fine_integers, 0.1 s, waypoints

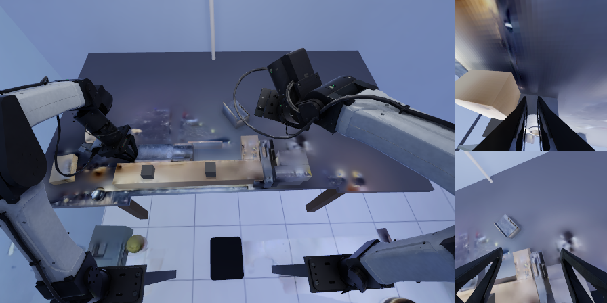R 389 -154 177, 63 -4 -77, -26 -95 -16, 91. L 340 279 24, -22 -35 -91, 98 -9 -20, 18. Camera 26 12 612, 48 -4 -87, -5 -100 2
38911,-15442,17718,-28581,4716,-10305,9135,34013,27927,2434,21615,20439,-6177,1772

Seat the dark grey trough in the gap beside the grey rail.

38919,-15349,17712,-28509,4745,-10440,9160,34024,19360,3562,21153,20269,-5916,160
